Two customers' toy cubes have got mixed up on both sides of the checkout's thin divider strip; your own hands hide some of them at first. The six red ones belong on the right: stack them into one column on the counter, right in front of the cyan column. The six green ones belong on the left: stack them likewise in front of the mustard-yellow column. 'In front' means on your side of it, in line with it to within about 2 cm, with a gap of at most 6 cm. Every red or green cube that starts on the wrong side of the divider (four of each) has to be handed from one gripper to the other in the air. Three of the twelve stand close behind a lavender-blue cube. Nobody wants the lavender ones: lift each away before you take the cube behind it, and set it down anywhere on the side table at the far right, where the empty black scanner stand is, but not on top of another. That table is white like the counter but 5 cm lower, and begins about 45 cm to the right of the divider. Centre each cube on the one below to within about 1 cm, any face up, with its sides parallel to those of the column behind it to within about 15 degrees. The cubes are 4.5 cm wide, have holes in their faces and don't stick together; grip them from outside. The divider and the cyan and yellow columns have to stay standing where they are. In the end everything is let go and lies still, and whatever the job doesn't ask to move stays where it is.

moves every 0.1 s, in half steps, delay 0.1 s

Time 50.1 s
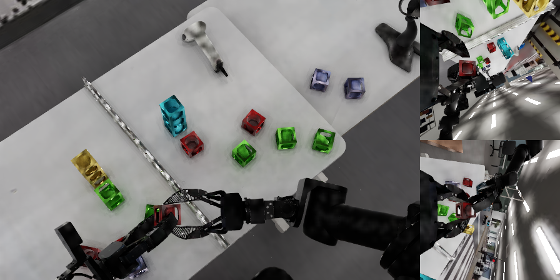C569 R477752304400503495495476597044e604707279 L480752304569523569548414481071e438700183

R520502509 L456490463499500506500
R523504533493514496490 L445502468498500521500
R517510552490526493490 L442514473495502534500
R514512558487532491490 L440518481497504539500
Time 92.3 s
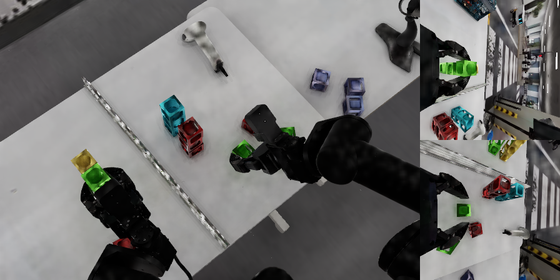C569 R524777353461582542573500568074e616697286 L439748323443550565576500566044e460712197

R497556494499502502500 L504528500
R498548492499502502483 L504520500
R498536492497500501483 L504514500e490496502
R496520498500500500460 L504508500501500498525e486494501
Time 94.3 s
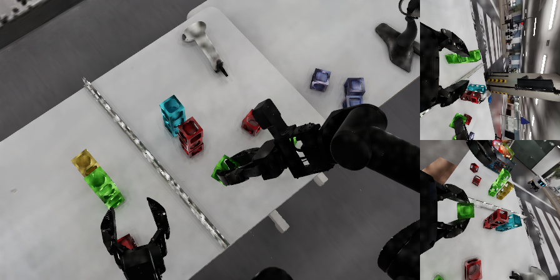C569 R508766331426568498544550574045e620691290 L461746309477526594597504522073e447704171

R464474449476484523490e486512501 L547518468510534510500
R462474448476486523490 L544518469510534510500
R461474450476486523490 L546514470512534511500
R459474446476484523490 L542516468512532511500
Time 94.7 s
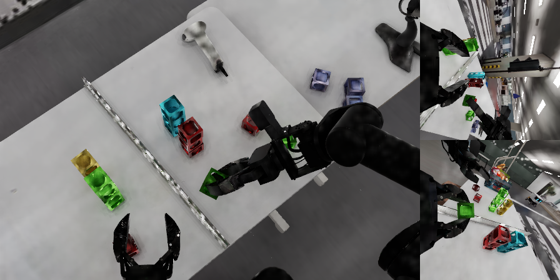C569 R501760321417552479526568569045e616693292 L471748303500515599599511498073e444701167

R459474449476484523490 L541514470512532511500
R461476454480486521490 L537514474510530510500
R467482460483488518490 L529512479509524509500
R472484467485490515490 L525510484507520508500
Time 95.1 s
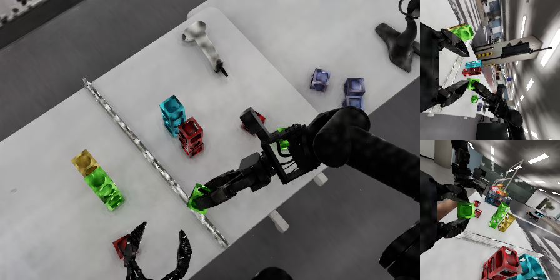C569 R494755312414537465509579560045e612696293 L478749298519508598596517480073e443701167

R484492483492494507490 L515506492504512505500
R487494486494496506490 L513506493504508502500e510506498
R487492482494496506490 L518504492504508502500e510506498
R485492481494496506490 L515506490501506503500
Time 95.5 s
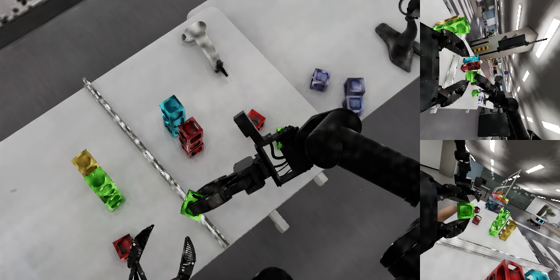C569 R491753308414529459502583556045e609697294 L482750296527505596594521472073e444702168

R488492484495498504490 L511504492501506503500
R490494485495498504490 L514504491502506501500
R490494485495498504490 L511504492502506501500
R490494485495496504490 L513504493502506501500
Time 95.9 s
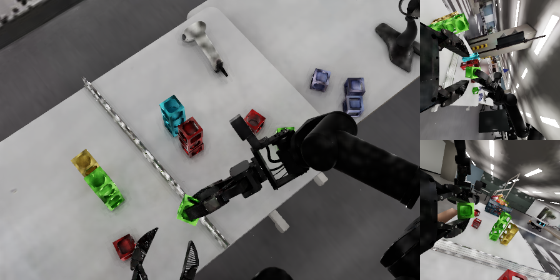C569 R489752305414526456498585553045e607699293 L484750295531504595592523469073e444702168

R489492487495498504490 L512502495503506504500
R492496494 L508502498
R496498495 L504502500
R497500496
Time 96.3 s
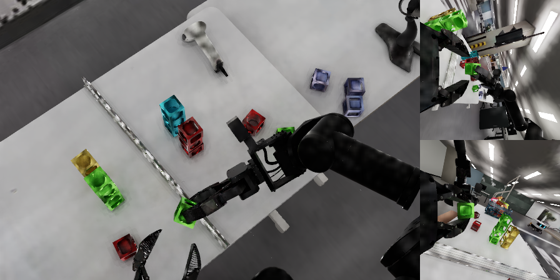C569 R488751304414523455496586551045e606699293 L485751294533503594591525467073e444702169

R497500496
R497500496
R497498496
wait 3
L504500514
L508500527
L515500544
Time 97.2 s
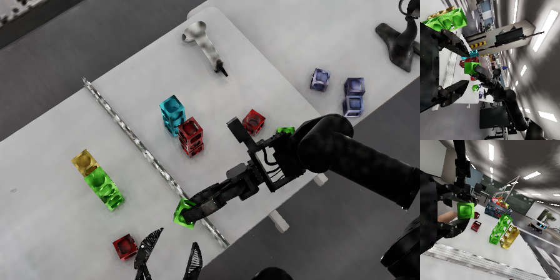C569 R487751303414523455496586551045e606699293 L487751296534503594591525466073e445703171

L518502555
L516500547498500499484
L509500534498500499484
L504502518500500500460
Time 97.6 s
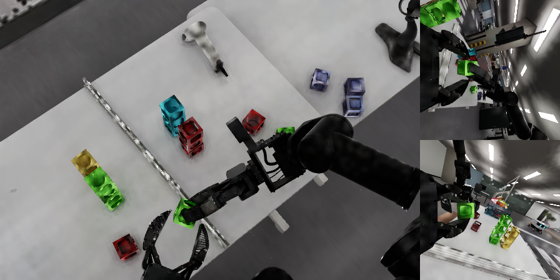C569 R487751303414523455496586551045e606699293 L490751305534504594591524466067e447706176

L503500511500500500460
L500502504500500500460
L502500501500500500460
R501500498500498500531 L502500501500500500460
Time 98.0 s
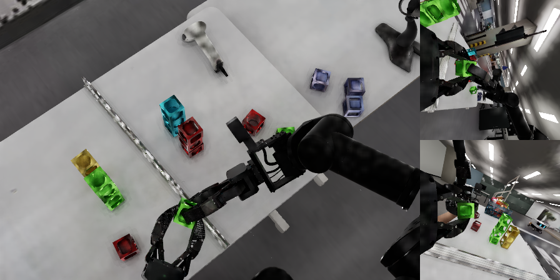C569 R487751304414523455496586551044e606699293 L490751307534503594591524466044e448706178

R501498498500498500531 L502500501500500500460
R513496505500500500528
R525496516500500500514
R540494526501502498500 L490498493498498499490
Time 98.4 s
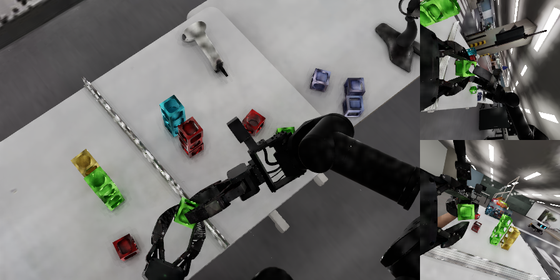C569 R490750304414522454495586550074e608698293 L490751307534504594591524466044e448706177

R550494534505504496500 L482494486498494499490
R555502541509514487500 L463490496494482494490
R552508546511522479500 L453482511490472490490
R552514546513526475500 L448474517488468489490
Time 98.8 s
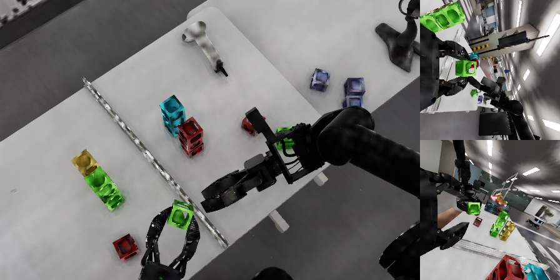C569 R498750310413529461504584554074e614694293 L485750306526507596594521473044e447705175

R552516546513526475500 L447472519486466488490
R552518546513526475500 L447470519486466488490
R552518551513526475500 L448468520488466489490e514506487
R550516550513524475500 L446470521488464489490e518510496
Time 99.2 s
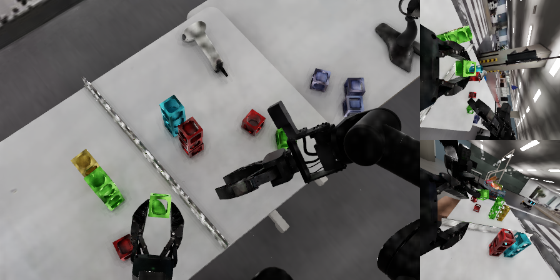C569 R508754320414547481530576557074e624689288 L474746310502516599599512496044e446704171

R550518550513524475500 L446472521486464488490
R550518550513526475500e518498467 L447470524488466489490
R549518549512526477500e513504464 L446468525488466489490
R548516546512526477500 L443468526488466489490
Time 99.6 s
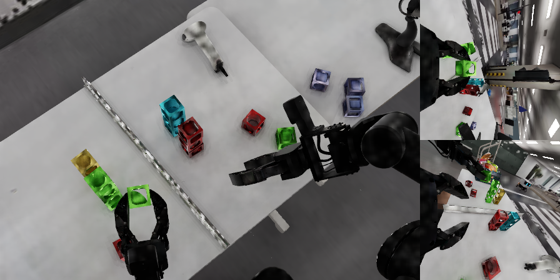C569 R518758330422563501553564556074e628687282 L463743314479528594598504521044e449706173

R549516549513526475500 L443466526489466492490
R547516548512526477500 L445470523490468493490
R546516550512526477500 L450472521491470491490e534520550
R547518548512526477500 L451478519490472493490e534516550
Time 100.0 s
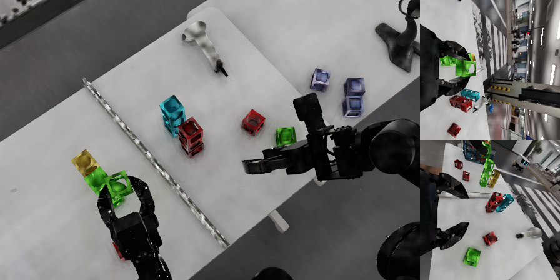C569 R529762341439576523575546548074e629688276 L451737319459539582589501545044e455710184

R544516549512526477500 L455480517490474493490
R546518550512526477500 L457486513492476494490
R544516549512526477500 L461486513494478494490
R545518547513526475500 L468492510492482494490
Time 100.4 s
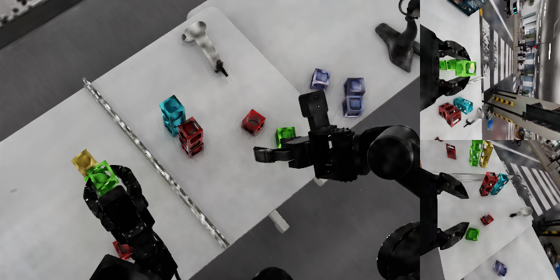C569 R538766349456582538588530537074e627691274 L445734321449546573582500558044e459712192

R541516547512524477500 L470494509494486494490
R522510527507514488500 L478496507496490498490e486492522
R521512525506512489500 L490504502e479490509
R530516529508516486500 L495508502
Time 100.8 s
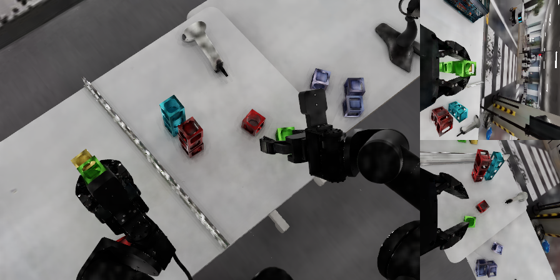C569 R545768356473583548595516525074e624695273 L440733323444550566576499565044e460712198

R528514529508516486500 L496512498
R517510518506510489500 L496508498
R511512513504508493500 L498506499
R510516510503508495500 L498506499e485494503
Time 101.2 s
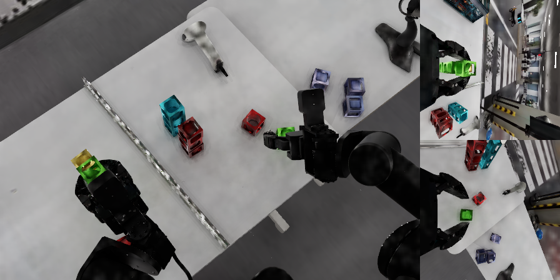C569 R549771361484583554598507517074e621697273 L440735323444550566576500565044e459711198

R510518510503506495500 L498506499e480492503
R509516509501504494500 L496502500
R510514507501506494500 L498502499
R509514509503506495500 L498504499
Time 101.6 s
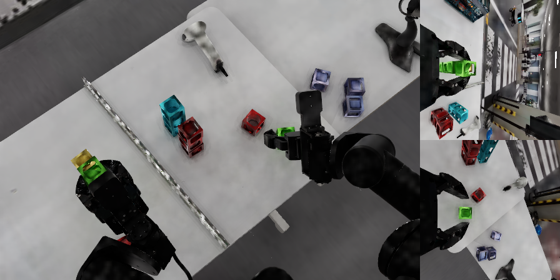C569 R551774362489582556599504514074e619699273 L440735323444550566576500564044e457710199

R508516506503506495500 L496504498
R506510506 L498504499
R504504502 Le487494502
R504500505 Le486494504
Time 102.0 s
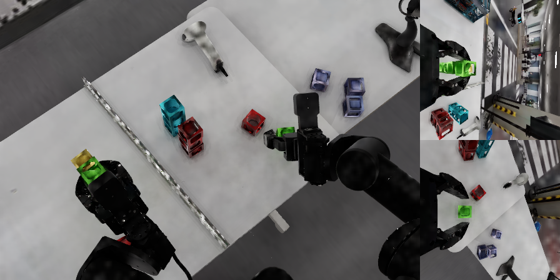C569 R551776363493582557599501511074e617701273 L440736323444550566576500565044e456710199

R505500503
R505500503
R505500503
R504500502
hold
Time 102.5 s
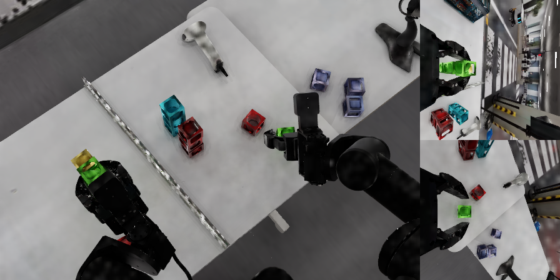C569 R552776363493582557599501511074e617701273 L440736323444550566576500565044e455709199

hold
hold
R504514502 L497514501500498500490
R504526505501504498500 L494530503
R500544500 L498534504
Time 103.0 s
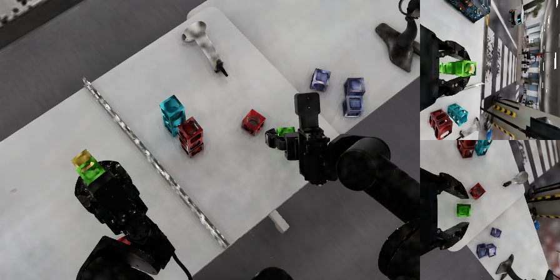C569 R553777364494582558600500510074e617701272 L439737323443550566576500565044e455709199

R495554497 L502530501
R497548496497500501483 L504518500
R497536496497500501483 L504512500
R496518500500500500460 L504508500500500500525e490496502
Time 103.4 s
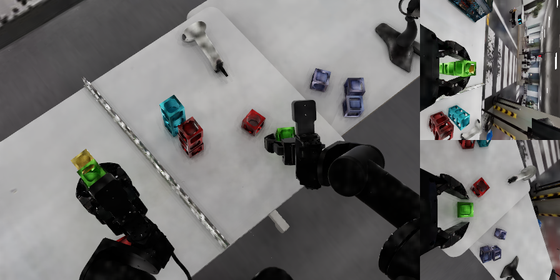C569 R553786364495582557600500509067e614703272 L438742324443550565575500566044e456710199

R495512497500500500460 L504506500500500500525e487494502
R495504497499498502460 L500500500500500500522
R496502498499498502460 L500500500500500500510
R499490497499500502460 L506490492
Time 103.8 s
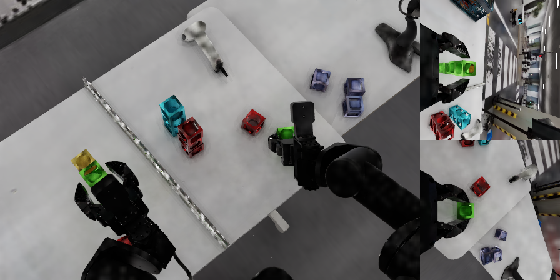C569 R553788364495582558600500509044e613704272 L439743324443550565575500566065e454709199

R500476496500500500460 L514480482
R496454495498494504490 L528472474500504500500
R489442494497488510490 L534468466502508501500
R477448483494482515490 L545482467509520505500
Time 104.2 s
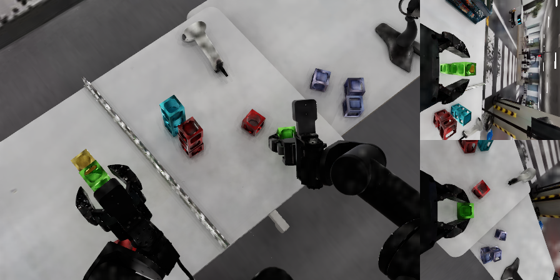C569 R552783363492583556599502511044e616702272 L442738320443549566576500565067e453709195

R462462466491478520490 L551500468514532508500
R455470458490476522490 L555518466513536509507
R455472458490476522490 L554518468513536509507
R455474458491476520490 L556520467511536508505
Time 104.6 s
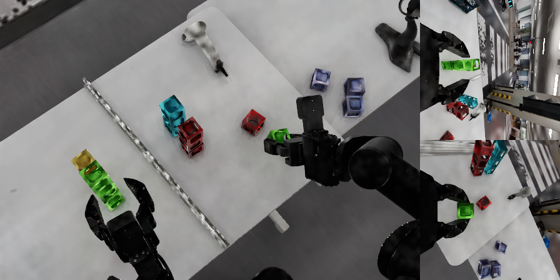C569 R544775356472583548595518525044e622696273 L450737314456538581588500547069e448706182

R455476458490476519490 L552522467510536510500
R452478454489474521490 L553522469513536509500
R452476458490474522490 L549526467513534509500e495486454
R454478455490476522490 L547530466510532510500e498488461
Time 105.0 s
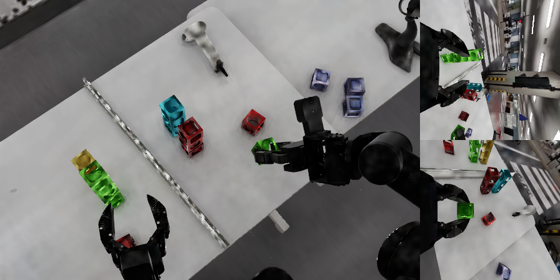C569 R534771347452580535585535539044e626692274 L461739309477526594597504523073e443702171

R454478455489476521490 L545530467510532510500
R454480455489476521490 L543528471511532508500
R453480457490476519490 L538528471510530507500
R452482454490476519490 L535526473509526509500
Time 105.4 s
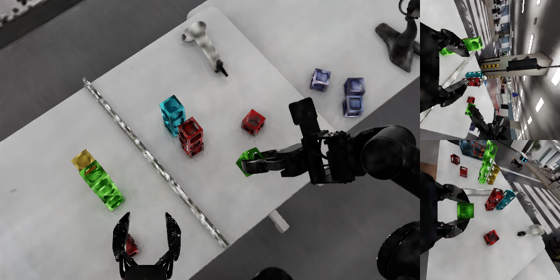C569 R524766338435573519571551549044e627690277 L470743303499516599599510500073e442700166

R452482454489476521490 L533524477509524509500
R454484455489476521490 L531522480508524506500
R454482455489476521490 L527518483508522506500
R452482454490476522490 L524514485508520506500
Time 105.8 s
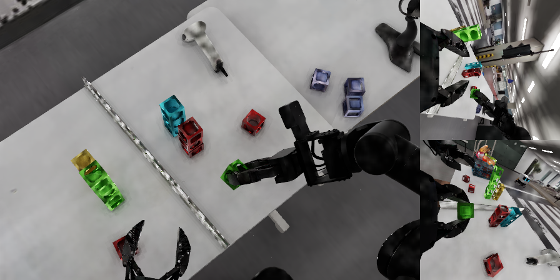C569 R514762329422563502553565555044e626690282 L477746299516509598597516483073e442700166

R452482454490476522490 L524514485506518506500
R452482454489476521490 L520512488506516506500
R453482457490474519490 L519512490506514506500
R453482457490474519490 L516510491504512505500
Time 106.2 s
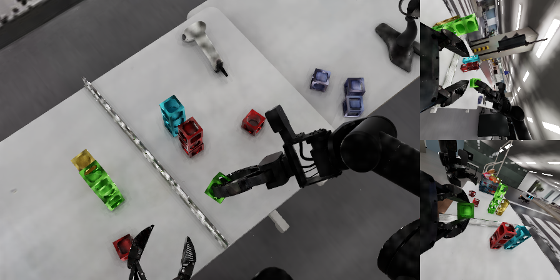C569 R505758319414549483532576557044e621692287 L482749296528505596593522472073e443701168

R451482456489476521490 L514510491503510504500
R455482458489478521490 L512506495502506501500
R461486463491482518490 L509504496
R469488474495486513490 L509504496
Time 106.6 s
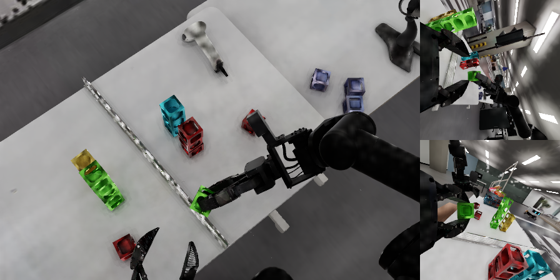C569 R496755311413534466511583555044e614695291 L484750295533504594591524467073e443701169

R482492483496492507490 L506504497
R484492487497494505490 L506502497
R483492484497494505490 L506502497
R483492482497494505490 L506502497
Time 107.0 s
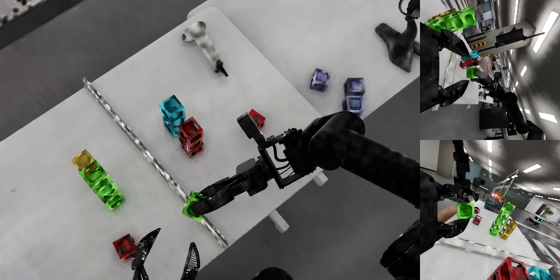C569 R492753308413529460503584554044e610697293 L485750294533504594591524467073e443702169

R488494484497494505490 L505502498
R489494487497496505490 L505502498
R488494489498496504490 L505502498
R487494486498496504490 L504502497
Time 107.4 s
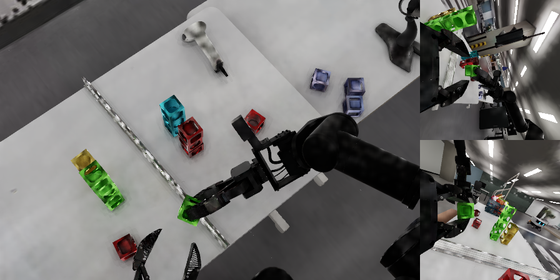C569 R489752305413526457499585553044e608698293 L485750294533503594591524467073e443702169

R490494488498496504490
R496496491
R496498498
hold
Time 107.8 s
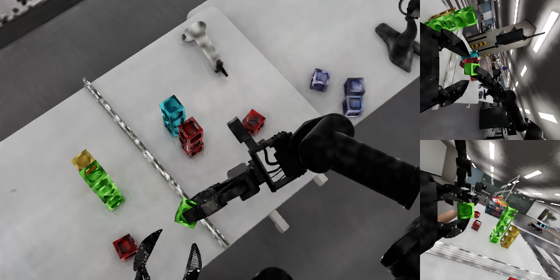C569 R488752304414524455497585552044e606699294 L486751294533504594591524467073e444702169

R499498497
R499498497
hold
hold
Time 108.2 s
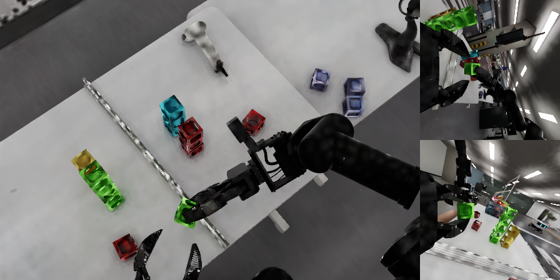C569 R488752304414524455496585552044e606699294 L486751294533504594591524467073e444702170

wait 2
L506502514
L511504526
L516502547502502501500
L516502559
L514500550502500501484
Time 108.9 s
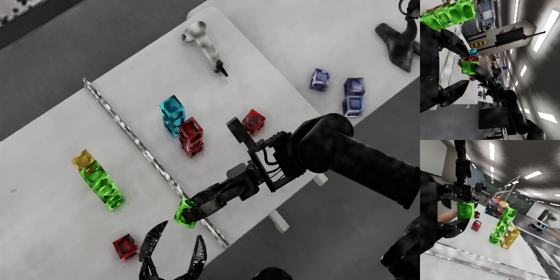C569 R488751304414524455496585552044e606699294 L489751300534503594591524466073e446704173

L506502535502500501484
L501504519499500502460
L501500512499500502460
L499498506500500500460
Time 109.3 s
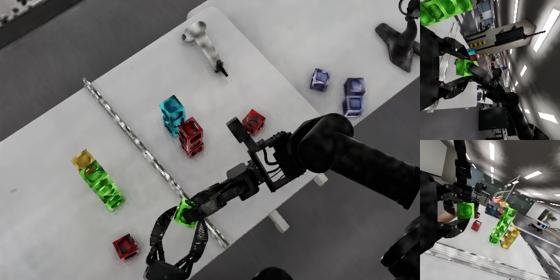C569 R488752304414524455496585552044e606699294 L491752306533503594591524467044e448707179

L501498503500500500460
R499498497500500500531 L501498503500500500460
R499498497500500500531 L501496503502500501460
R513494505500500500528 L501496503
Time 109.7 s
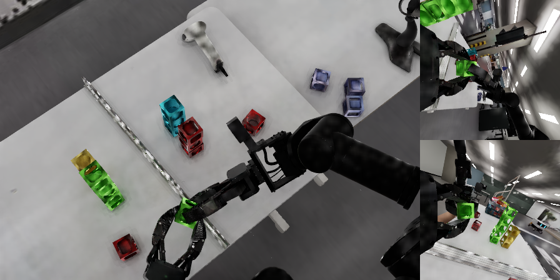C569 R488751304414524455496585552053e606699294 L491752306534503594591524467044e448706179

R526496514498500499514
R542492527501500498505 L489496494498498499490
R550492534504502497500 L482490486498496499490
R550502547514508491500 L467474494494484494490
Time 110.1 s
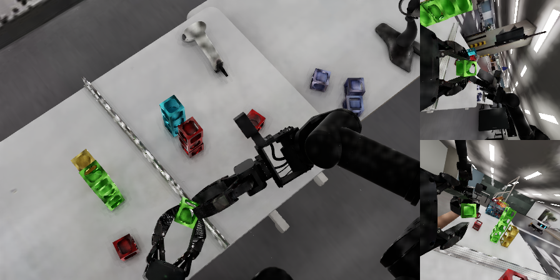C569 R493750306414524455496586552074e610696295 L490751306533503594591524467044e447706178

R543510555521512486500 L458462507489472492490
R539514559524512485500 L458446514488468489490
R538514561524512485500 L459442517489468487490
R535518562524512485500 L458442519488466489490e505498478
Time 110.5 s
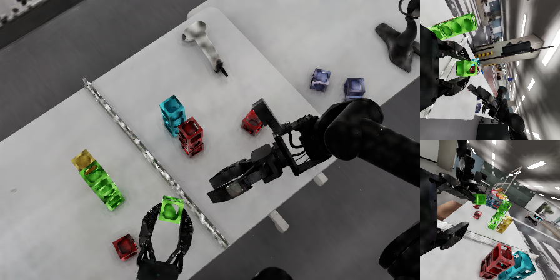C569 R502752317414537466508577563074e616691295 L480745307514511598598516485044e444703171

R534518564524512485500 L456442519488466489490e509502487
R532518563524514485500 L454442518489466487490
R534518564524514485500 L452444522488466489490
R533520561524512485500 L449448523488466489490
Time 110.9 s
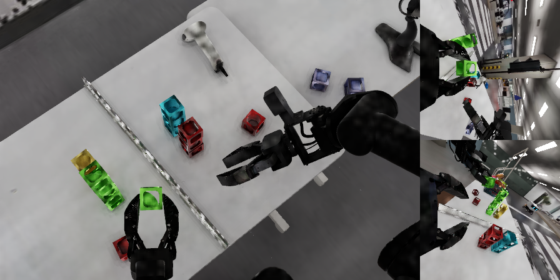C569 R508756330416550481522565573074e621687295 L470736311490522597599507509044e445703170

R532520563524512485500 L446448525490466490490
R532518563522512485500 L440452527489466492490
R531518564522512485500 L437456528489466492490
R531518564524512485500e503504490 L435462529489464492490
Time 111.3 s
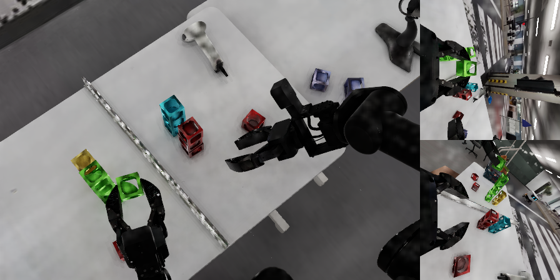C569 R515761344421562499536547580074e623686294 L458728316466535587593502535044e450707180

R530520562524514485500e502506488 L433468528490464490490e542524570
R529520561524514485500 L437476525490468490490e538518568
R530518562524512485500 L439482522490472493490
R529518561523512487500 L447486519491476495490
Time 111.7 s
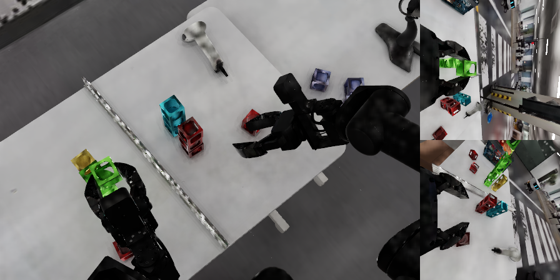C569 R521765356428568515547531583074e623686293 L448723320452544576585500553044e456711192

R530522559521512486500 L455490517491478495490
R520516535512508490500 L472494510496486495490
R515512531511508492500 L484502505499492497490
R519514537514508491500 L487510500498494499490e486494506
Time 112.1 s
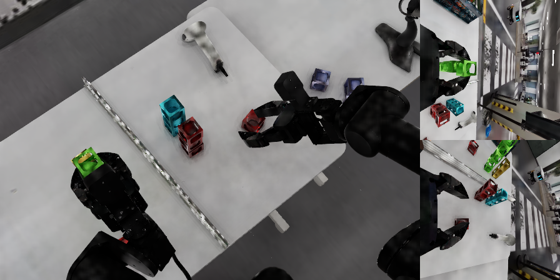C569 R525768365435571529554516582074e622687292 L441722323445549568578499563044e459711201

R518516535514508491500 L488510501e483492507
R512510524510506494500 L490504502497496501490
R508512515506504497500 L497504501
R509516514506504497500 L499502502
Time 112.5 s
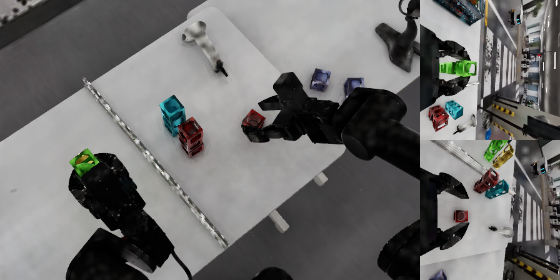C569 R528770371440571537559507581074e621689292 L440723323444550566576500565044e457710202

R508518511505504496500 L496504500
R507516508 L497504501e486494497
R506512510504502497500 L497504501e484494496
R506514510505502496500 L496502500
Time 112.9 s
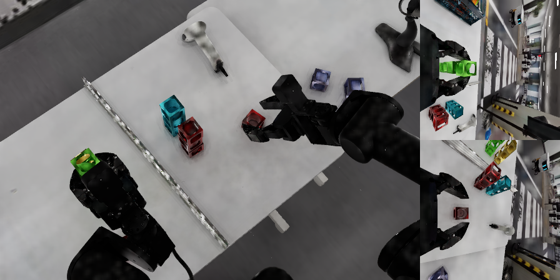C569 R529773373442571540560504580074e620690291 L440724323444550565576500565044e457709202

R504514509505502496500 L498502499
R505508507
R503504504 L496502498
R503502504 L496502498
